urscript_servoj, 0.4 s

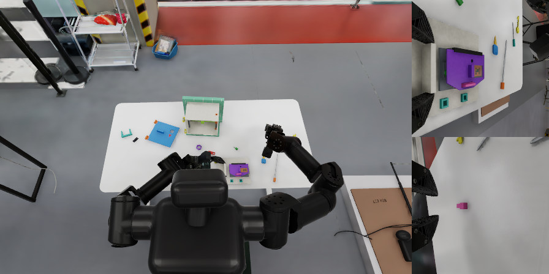R joints -47 -57 61 -86 81 -17 46, 605 -407 74, 66 -25 -71, 35 94 0, 30. L joints -21 23 -50 -91 5 17 -46, 360 -126 13, 2 -86 -50, -100 -2 0, 70. Camera -122 -30 1256, 49 1 -87, 1 -100 -1
servoj([-0.8167, -1.0008, 1.0627, -1.5010, 1.4129, -0.3005, 0.8092]) # right
rq_move(175) # right
servoj([-0.3648, 0.3947, -0.8656, -1.5869, 0.0806, 0.2985, -0.7957]) # left
rq_move(66) # left

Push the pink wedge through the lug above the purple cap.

servoj([-0.8008, -0.9301, 1.0891, -1.3832, 1.4731, -0.2554, 0.7388]) # right
rq_move(173) # right
rq_move(177) # left
